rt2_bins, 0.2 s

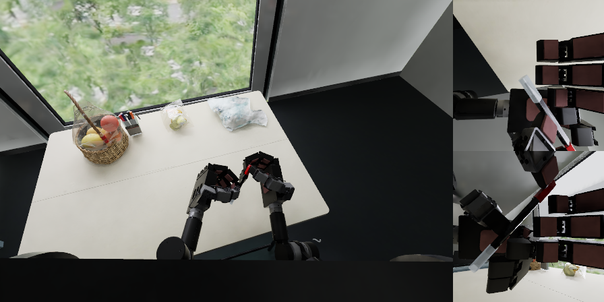R 512 -54 229, 43 16 89, 71 55 -44, 7, tips -19 93 161, -22 112 141, -38 116 104, -36 136 81. L 464 -27 162, 43 -79 44, -66 6 75, 7, tips -19 -100 154, -23 -117 136, -38 -122 102, -39 -140 76. Base. Camera 113 3 863, 59 2 -81, 1 -100 -1

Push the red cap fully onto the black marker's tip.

0 128 127 128 128 128 128 187 126 128 127 124 136 136 126 145 143 126 145 142 128 128 128 128 128 128 242 128 128 128 128 128 128 128 128 128 128 128 128 128 128 128
